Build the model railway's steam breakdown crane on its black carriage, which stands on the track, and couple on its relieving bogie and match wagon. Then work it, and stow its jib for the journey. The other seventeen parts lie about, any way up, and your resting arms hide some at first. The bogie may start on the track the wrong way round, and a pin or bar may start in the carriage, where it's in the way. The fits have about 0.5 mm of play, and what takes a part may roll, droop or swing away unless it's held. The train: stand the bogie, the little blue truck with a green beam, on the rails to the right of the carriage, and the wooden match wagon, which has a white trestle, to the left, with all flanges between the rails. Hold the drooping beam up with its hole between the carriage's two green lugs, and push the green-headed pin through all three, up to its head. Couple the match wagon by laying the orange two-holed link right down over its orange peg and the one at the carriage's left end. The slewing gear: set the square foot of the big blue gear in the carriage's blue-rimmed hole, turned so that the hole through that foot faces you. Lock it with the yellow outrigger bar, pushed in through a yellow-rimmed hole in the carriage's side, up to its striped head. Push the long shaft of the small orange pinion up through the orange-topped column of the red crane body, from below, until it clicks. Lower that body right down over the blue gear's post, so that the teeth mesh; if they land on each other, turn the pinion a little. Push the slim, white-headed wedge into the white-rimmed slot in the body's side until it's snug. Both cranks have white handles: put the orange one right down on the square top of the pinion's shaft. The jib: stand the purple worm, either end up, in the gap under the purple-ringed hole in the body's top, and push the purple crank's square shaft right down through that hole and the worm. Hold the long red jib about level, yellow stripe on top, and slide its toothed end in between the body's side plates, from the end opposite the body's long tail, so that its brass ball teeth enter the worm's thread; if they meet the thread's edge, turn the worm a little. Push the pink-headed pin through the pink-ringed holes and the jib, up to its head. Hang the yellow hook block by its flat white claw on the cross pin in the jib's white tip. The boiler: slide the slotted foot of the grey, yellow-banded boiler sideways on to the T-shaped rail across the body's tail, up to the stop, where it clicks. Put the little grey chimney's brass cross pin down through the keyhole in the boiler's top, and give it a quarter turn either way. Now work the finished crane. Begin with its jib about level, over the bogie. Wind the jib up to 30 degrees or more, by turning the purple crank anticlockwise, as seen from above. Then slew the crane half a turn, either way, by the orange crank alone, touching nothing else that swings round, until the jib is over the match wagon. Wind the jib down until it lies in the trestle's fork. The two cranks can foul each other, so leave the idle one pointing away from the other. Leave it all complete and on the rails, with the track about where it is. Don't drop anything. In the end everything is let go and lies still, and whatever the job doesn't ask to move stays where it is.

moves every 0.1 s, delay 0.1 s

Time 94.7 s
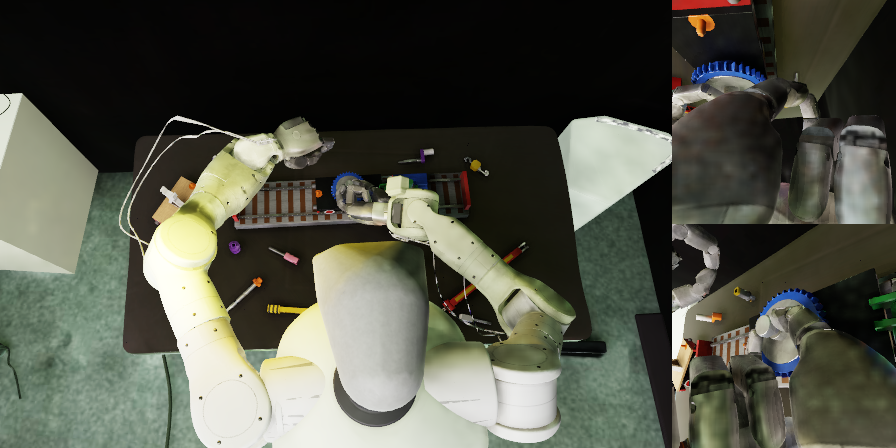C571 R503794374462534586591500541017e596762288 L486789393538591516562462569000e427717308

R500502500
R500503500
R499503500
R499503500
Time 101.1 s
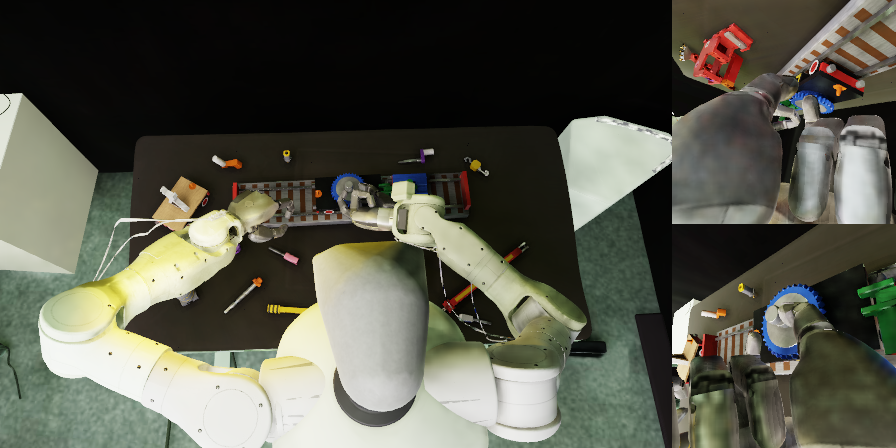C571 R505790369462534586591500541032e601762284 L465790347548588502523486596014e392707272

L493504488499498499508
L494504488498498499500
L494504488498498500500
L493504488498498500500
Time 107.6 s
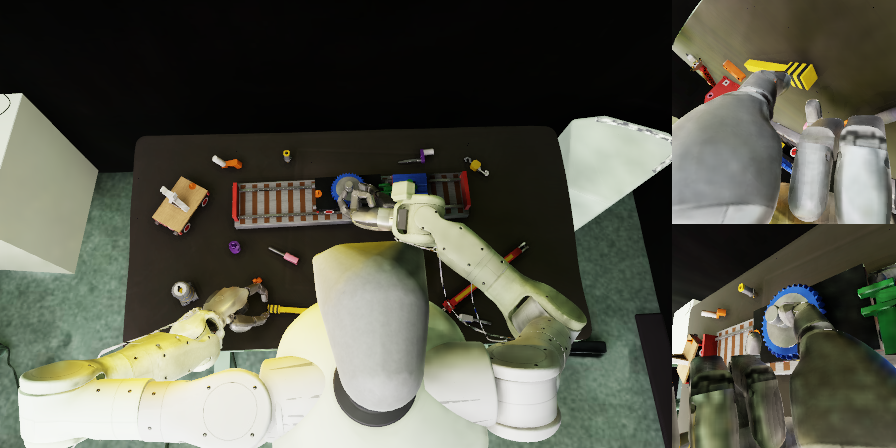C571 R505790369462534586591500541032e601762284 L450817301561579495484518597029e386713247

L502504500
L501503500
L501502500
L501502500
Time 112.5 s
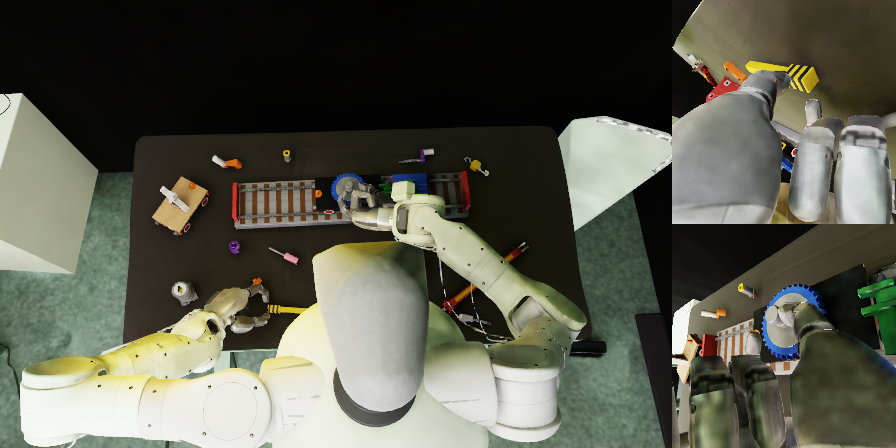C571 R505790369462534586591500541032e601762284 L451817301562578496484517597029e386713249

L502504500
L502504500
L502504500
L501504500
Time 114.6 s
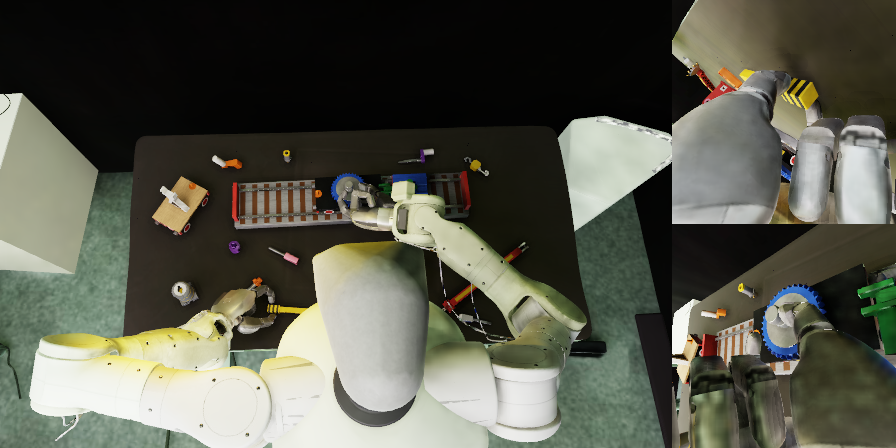C571 R505790369462534586591500541032e601762284 L453822301562578496484518597029e388715258

L500500500500500500476
L500500500500500500492
L500500500500500500492
L500500500500500500492
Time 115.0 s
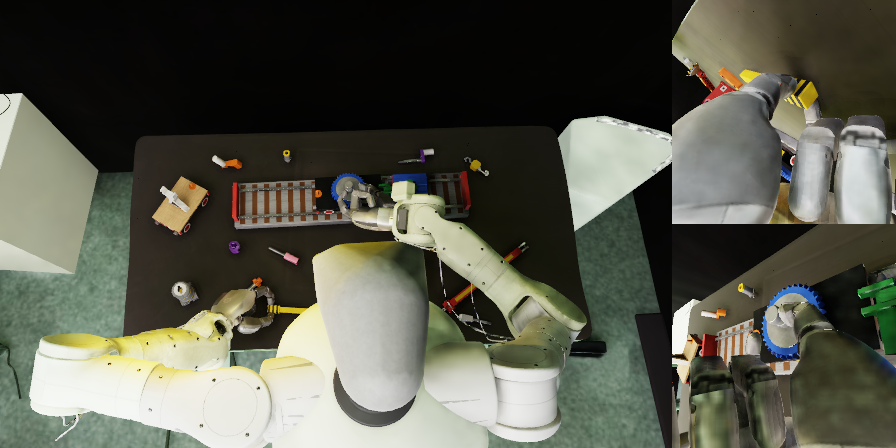C571 R505790369462534586591500541032e602761285 L453822301562578496484518597017e388715256

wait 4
R504493498505497495500 L501489502
R509487496511494490500 L501477504499499499490
R510488498510495491500 L501483509497496497490
R509490499506496494500 L501493513496495496490
R509491500505497495500 L503496513496496495490
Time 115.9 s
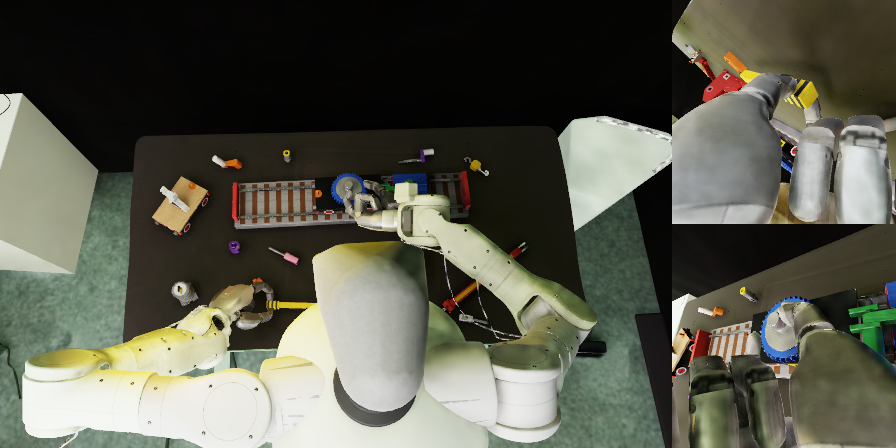C571 R509785368459527587587484546032e606758285 L454816304565576496481522596017e387713252

R510491500506497495500 L504496513496495495490
R508493500505497496500 L503497511496496496490
R508493501504497496500 L502496510496496496490
R510491501505497495500 L502496510496495496490
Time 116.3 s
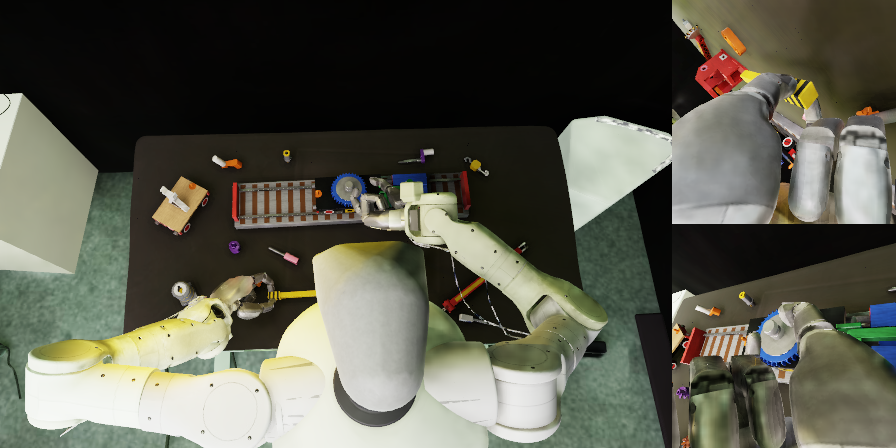C571 R512782368457523587584475548032e609755285 L454814309570571496476529592017e387713255

R511491501506497495500 L503496511495495496490
R511491501506497495500e512485503 L503496511495495496490
R508493501504498496500e510486504 L502497508497496497490
R509493503505497495500 L502497508496495496490
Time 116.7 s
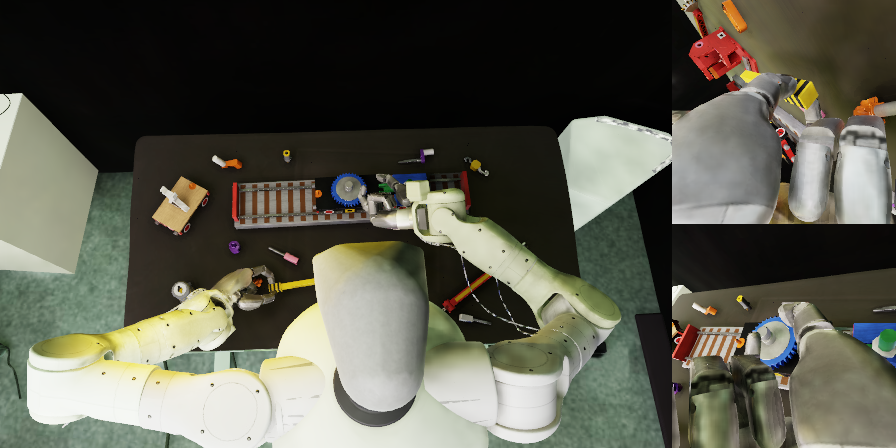C571 R516779369455519587580466549032e613750286 L455813313574567497471536588017e387713256

R510493503507496494500 L502496510494494494490
R512492503508496493500 L502495512494493494490
R508494502505497495500 L501496508496495496490
R505498504506496494500e505488506 L501496508494494495490
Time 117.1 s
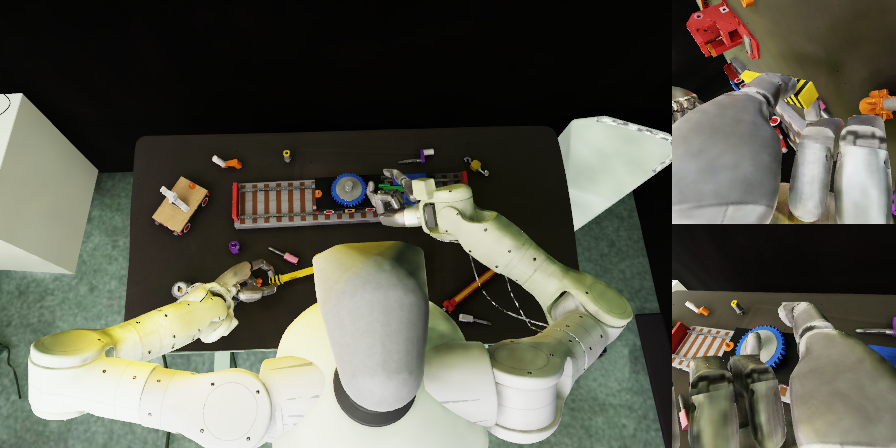C571 R520776370452514586574455549032e616746286 L456811317579561499466545582017e388713258

R504500505509495491500e505487508 L501495511492490493490
R504499505508496493500 L501496509494492495490
R501500502503498497500 L501496508493492494490
L502494510491489492490
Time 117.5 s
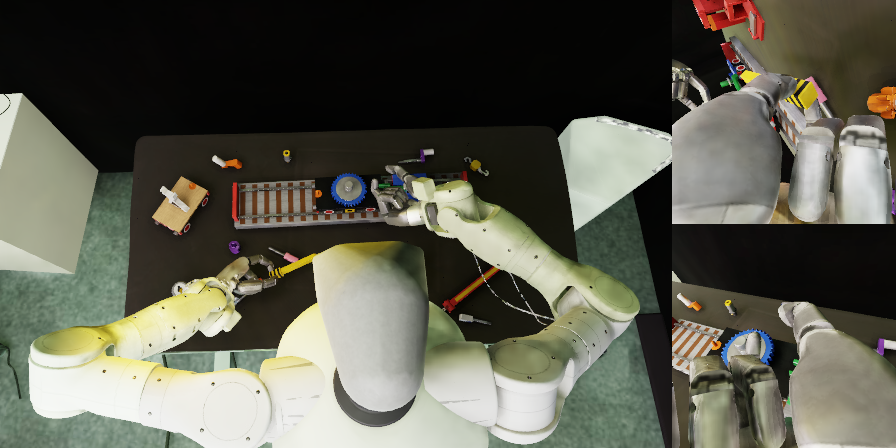C571 R521776372448510585567444548032e617743288 L456809322585553504461557572017e388713258

L502494509490487491490
L502494508490487490490
L503494507490488490490
Re502493503 L503495505491488491490
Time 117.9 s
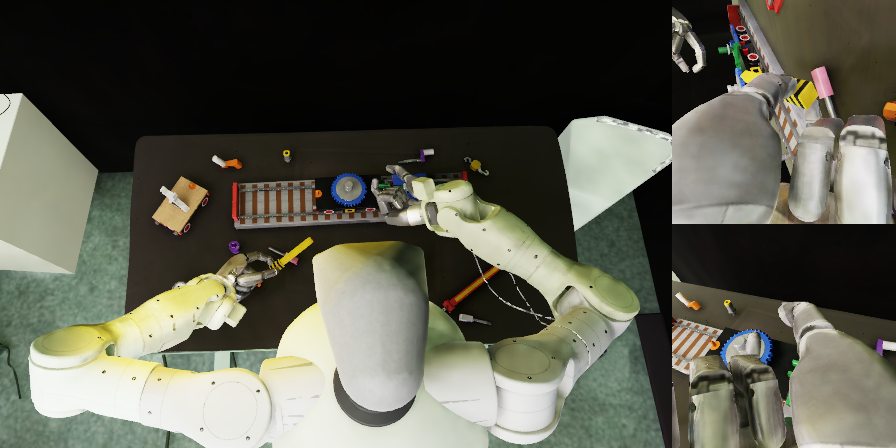C571 R521776372448511585567443548032e617743288 L456807325590541515458572555017e388713259

Re503492504 L504496504491488490490
R501498501 L504496503490488490490
L506496502490488489490
L507497502490488489490
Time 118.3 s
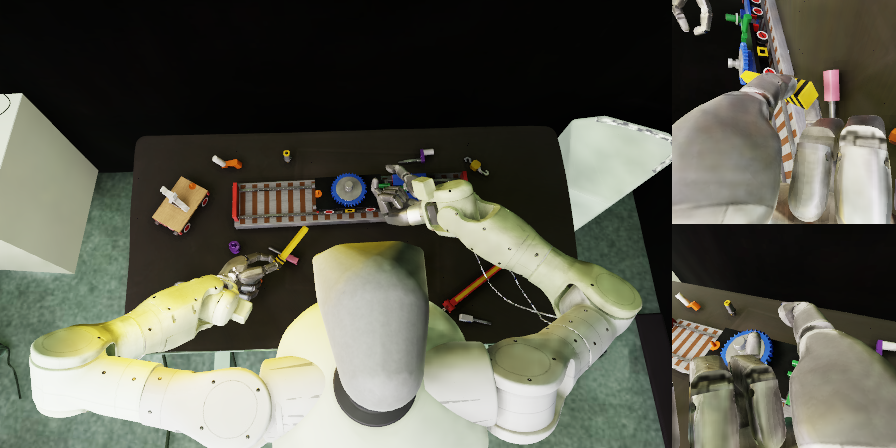C571 R521776372448511585567443548032e618741289 L458806327592530527462585536017e388714259

L510497501491489489490
L512497500491489489490
L513499500491490489490
L514500500492490489490
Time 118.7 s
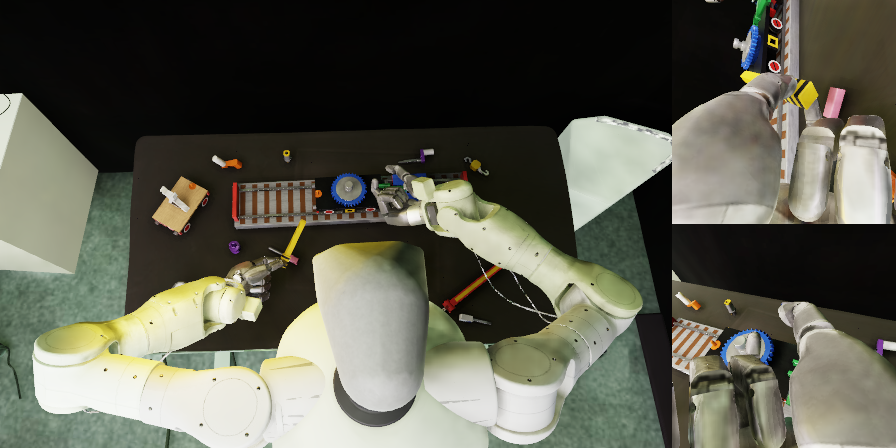C571 R521776372448511585567443548032e618741289 L462805327590519539473595518017e388715261

L511500500495493493490
Re502494503 L510500500495495494490
Re502494503 L512500500494494493490
L515501500494494492490
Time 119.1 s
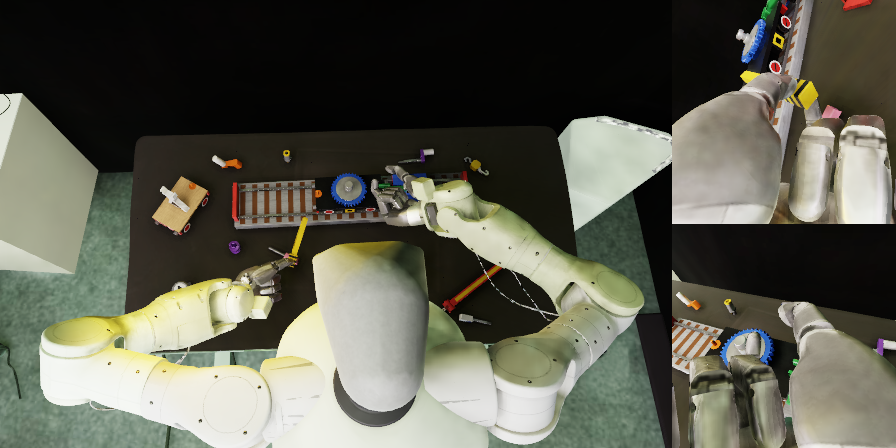C571 R521776372448511585567443548032e618740290 L467805327588512546483598507017e390717264

L510501500497496495490
L509500500497497496490
L512501500495496495490
L514501501495495494490
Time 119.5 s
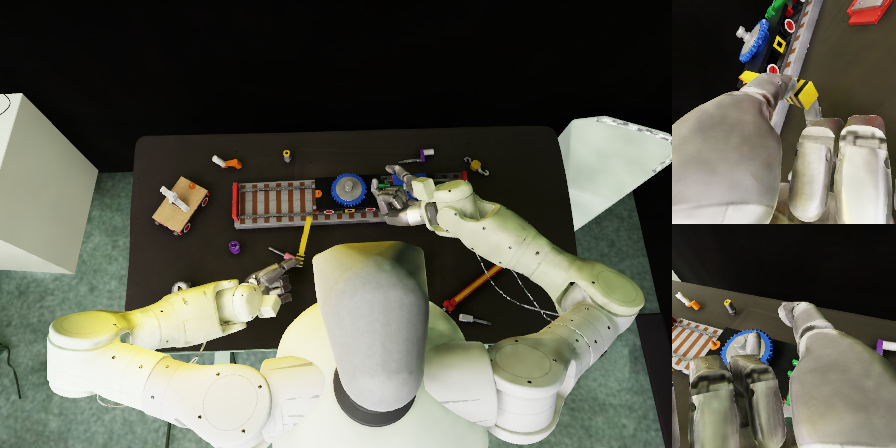C571 R521776372448511585567443548032e618740290 L472806327586508551490600500017e391719267

L515502501496495494490
L509501500498497496490
L509501500497497497490
L512501501496496496490
